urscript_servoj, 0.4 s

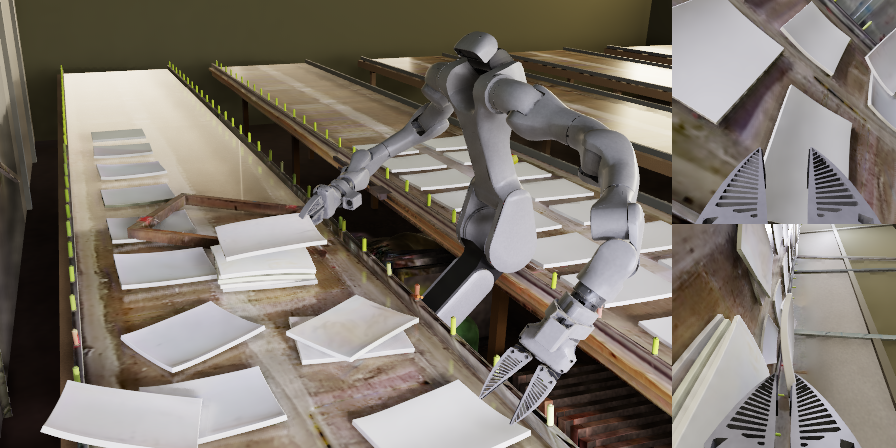R joints -116 -50 16 -105 -58 35 -23, 419 -219 156, 74 66 -14, 10 9 99, 17. L joints 118 80 -41 -48 -79 56 -39, 337 734 111, 57 -9 -82, 47 -78 41, 60. Camera 998 1694 875, -32 -88 -34, -94 34 0
servoj([-2.0300, -0.8689, 0.2786, -1.8301, -1.0190, 0.6158, -0.4010]) # right
rq_move(219) # right
servoj([2.0543, 1.3928, -0.7097, -0.8438, -1.3806, 0.9688, -0.6725]) # left
rq_move(128) # left

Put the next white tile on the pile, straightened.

servoj([-2.0561, -0.8690, 0.3359, -1.7353, -0.9956, 0.6356, -0.4579]) # right
rq_move(255) # right
servoj([1.9765, 1.3586, -0.7107, -0.8582, -1.2895, 1.0000, -0.6775]) # left
rq_move(127) # left
